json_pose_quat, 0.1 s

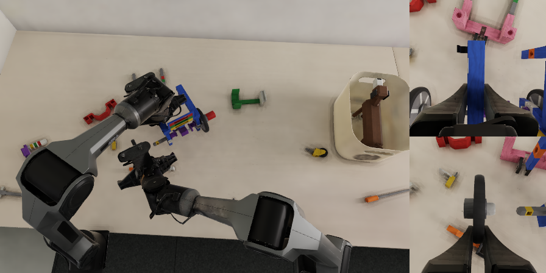R 231 184 73, 55 37 -75, 54 -84 -2, 10. L 349 149 127, 21 14 -97, 54 -84 0, 18. Camera -3 0 878, 37 2 -93, 6 -100 0
{"right": {"position": [0.231, 0.184, 0.073], "rotation": [0.106, -0.899, -0.260, -0.337], "gripper": 0.010}, "left": {"position": [0.349, 0.149, 0.127], "rotation": [0.038, -0.952, -0.280, -0.122], "gripper": 0.018}}

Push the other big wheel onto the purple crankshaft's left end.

{"right": {"position": [0.239, 0.172, 0.072], "rotation": [0.099, -0.896, -0.267, -0.342], "gripper": 0.000}, "left": {"rotation": [0.037, -0.952, -0.279, -0.122], "gripper": 0.000}}
